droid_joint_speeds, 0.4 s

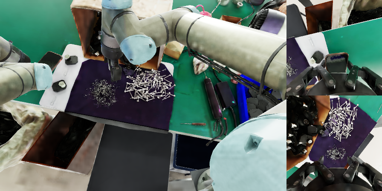R joints 107 -75 103 -120 -82 -82, 483 24 141, -3 14 -99, -99 -17 0, 87. L joints 81 -71 119 -151 -96 25, 568 326 52, 21 -12 -97, 55 84 1, 80. Camera 81 19 747, 42 -15 -90, -18 -98 8

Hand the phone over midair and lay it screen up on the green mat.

[0.00, 0.00, 0.00, 0.00, 0.00, 0.00, 0.00, 0.16, 0.09, -0.04, -0.09, 0.01, -0.17, 0.55]
